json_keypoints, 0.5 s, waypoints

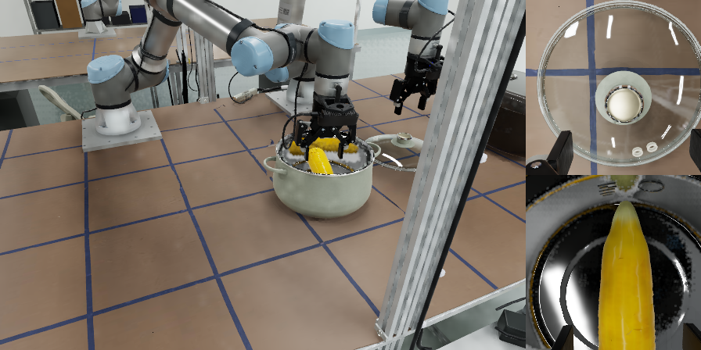R 614 87 105, -1 -1 -100, -27 -96 1, 85. L 523 434 141, 0 0 -100, 2 -100 0, 87. Camera 1312 -371 566, -78 33 -53, 39 92 0
{"right": {"points": [615.0, 88.0, 225.1, 628.3, 137.7, 104.8, 600.2, 37.0, 105.5]}, "left": {"points": [523.0, 434.1, 260.5, 523.9, 380.5, 140.5, 521.3, 487.9, 140.6]}}

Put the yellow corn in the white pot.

{"right": {"points": [614.7, 87.6, 321.2, 629.5, 138.8, 201.0, 600.7, 35.3, 201.4]}, "left": {"points": [522.9, 434.0, 260.4, 523.8, 380.6, 140.3, 521.3, 487.7, 140.5]}}
